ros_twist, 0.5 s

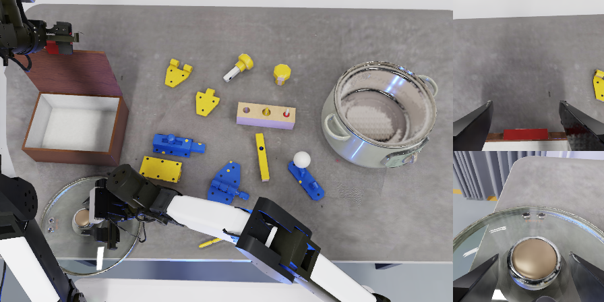R 205 311 53, -12 86 -50, 99 13 0, 61. L 541 369 258, 66 -3 -75, -5 -100 0, 60. Camera 2 1 882, 41 0 -91, 1 -100 1

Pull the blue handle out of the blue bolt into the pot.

right_twist: {linear: {x: 0.001, y: -0.001, z: 0.000}, angular: {x: 0.00, y: 0.00, z: 0.00}}
right_gripper: {position: 0.065}
left_twist: {linear: {x: 0.000, y: 0.000, z: 0.000}, angular: {x: 0.00, y: 0.00, z: 0.00}}
left_gripper: {position: 0.060}
